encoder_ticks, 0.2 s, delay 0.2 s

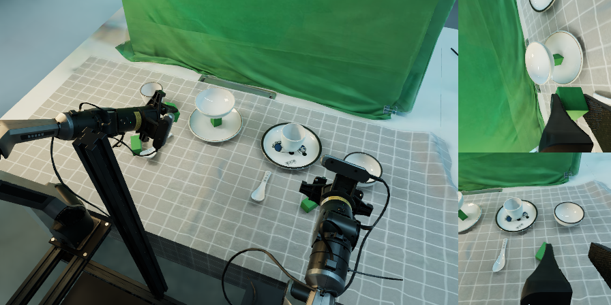R joints 0 38 -28 0 25 0, 232 -284 218, 81 4 -58, 1 -100 -6, 48. L joints -24 66 -32 64 4 27, 319 176 179, 80 -26 -54, -50 23 -84, 28. Camera -255 -230 875, 58 23 -78, 38 -92 0
2045,2480,1726,2048,2336,2049,48,1775,2803,1684,2777,2099,2360,28

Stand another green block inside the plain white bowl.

2045,2480,1726,2048,2336,2049,49,1849,2945,1569,2775,1960,2025,0
